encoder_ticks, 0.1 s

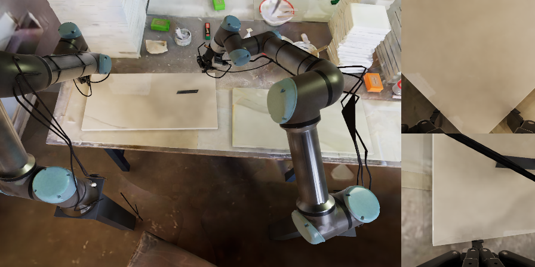R joints 115 -39 65 -123 -71 21, 645 40 17, -3 34 -94, -8 94 34, 0. L joints 83 -66 110 -134 -90 -57, 568 560 5, 0 0 -100, -77 64 0, 88. Camera -198 11 1064, 43 2 -90, 6 -100 1
3355,1602,2789,649,1237,2291,0,2988,1297,3300,519,1025,1396,88

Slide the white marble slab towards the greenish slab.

3348,1571,2845,625,1237,2291,0,2970,1289,3311,520,1024,1389,87
